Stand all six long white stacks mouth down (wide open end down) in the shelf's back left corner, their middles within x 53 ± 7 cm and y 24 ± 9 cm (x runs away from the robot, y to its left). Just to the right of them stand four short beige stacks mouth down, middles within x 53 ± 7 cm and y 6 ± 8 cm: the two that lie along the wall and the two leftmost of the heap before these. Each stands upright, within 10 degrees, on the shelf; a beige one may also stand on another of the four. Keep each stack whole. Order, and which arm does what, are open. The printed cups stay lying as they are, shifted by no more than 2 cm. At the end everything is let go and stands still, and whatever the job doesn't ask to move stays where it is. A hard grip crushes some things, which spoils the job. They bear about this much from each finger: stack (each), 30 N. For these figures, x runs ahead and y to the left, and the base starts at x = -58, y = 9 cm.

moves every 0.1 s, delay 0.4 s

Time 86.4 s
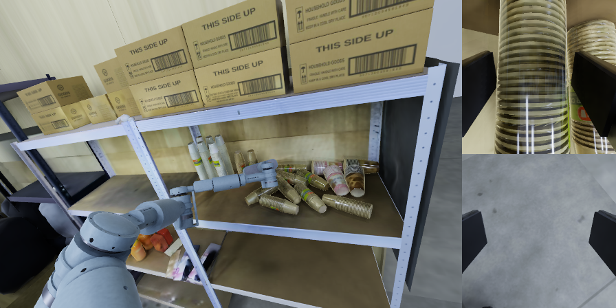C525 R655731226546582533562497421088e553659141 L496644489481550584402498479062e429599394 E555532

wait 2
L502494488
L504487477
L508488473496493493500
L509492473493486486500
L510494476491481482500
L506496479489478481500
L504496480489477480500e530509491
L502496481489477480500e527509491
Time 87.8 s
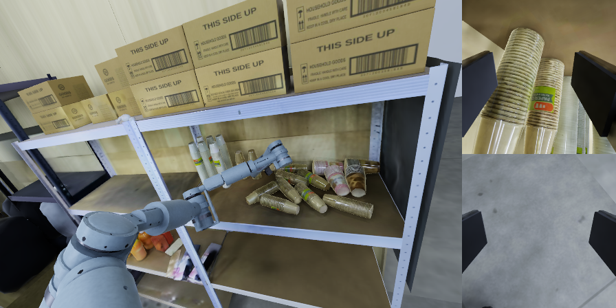C525 R655732225546582533562497421088e553659141 L499639469472574561426523437062e443603391 E555532

L500497484488476481500
L500498484488476482500
L501499483488476482500
L501500483487476482500
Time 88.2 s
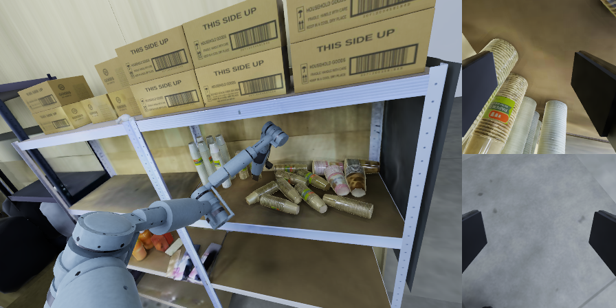C525 R655732225546582533562497421088e553659141 L499638462478590537461527412062e450603389 E555532

L501502483486476483500
L501502484487475483500
L501501485487476484500
L501499486487479486500
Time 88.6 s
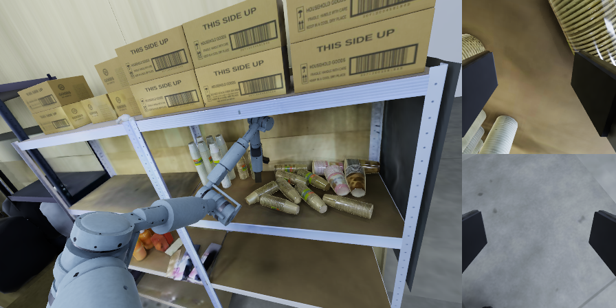C525 R655732225546582533562497421088e553659141 L499637455494599514502515401062e453604387 E555532

L502499488490484489500
L502499491493487491500
L501500496496493496500e493503500
Le492500503
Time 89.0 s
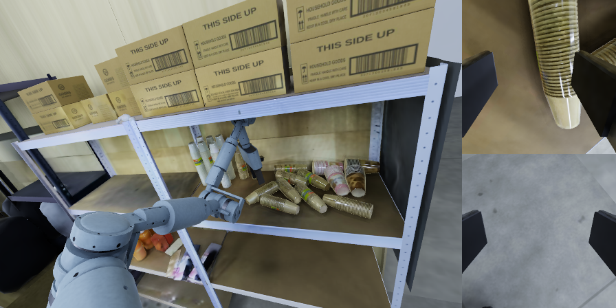C525 R655732225546582533562497421088e553659141 L500637448516599497538491408062e455606385 E555532

hold
hold
hold
hold
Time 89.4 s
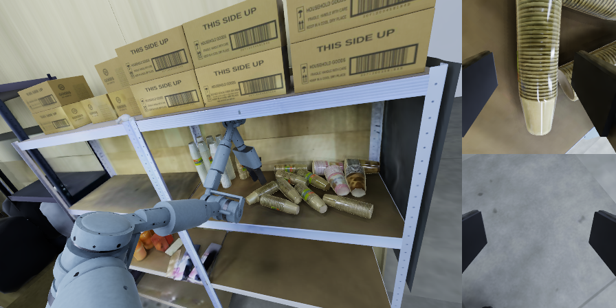C525 R655732225546582533562497421088e553659141 L501637446524597493546482413062e454608384 E555532

hold
L503506499
L506511498
L509518498
L511523497
L509525497e492510497
L506526497e490510497
